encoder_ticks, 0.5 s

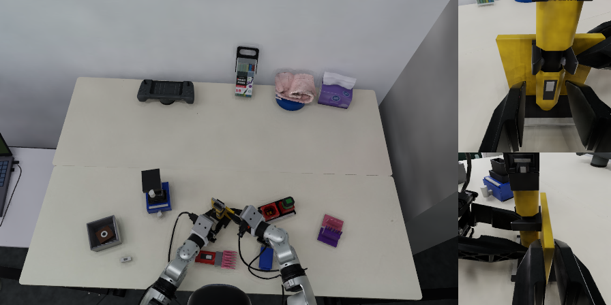R joints -38 -24 22 23 20 6 39, 367 -12 64, 50 82 -26, 85 -52 1, 8. L joints -24 19 -25 7 -19 11 -3, 363 30 41, 82 -52 -25, -53 -85 1, 35. Camera 26 -6 1099, 47 1 -88, 4 -100 1
1619,1778,2293,2313,2281,2115,2492,8,1775,2259,1761,2128,1830,2177,2009,35

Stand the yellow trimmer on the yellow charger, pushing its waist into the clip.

1619,1778,2292,2314,2281,2115,2492,21,1776,2258,1760,2129,1831,2166,2009,36
